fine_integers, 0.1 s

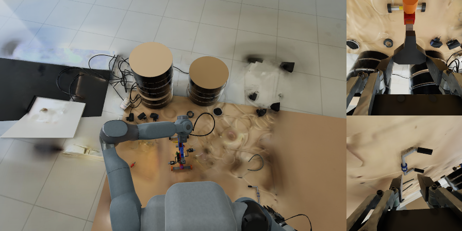R -3 -555 76, 72 24 -65, 6 91 41, 29. L 530 -11 300, 41 1 -91, -1 100 0, 55. Camera 66 52 1517, 40 -2 -92, -5 -100 0
-280,-55512,7642,2821,23023,4559,2900,52960,-1056,30047,-162,27187,56,5546

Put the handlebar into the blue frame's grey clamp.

300,-55244,5153,2842,22939,4667,2044,52958,-1060,30048,-170,27182,79,1488
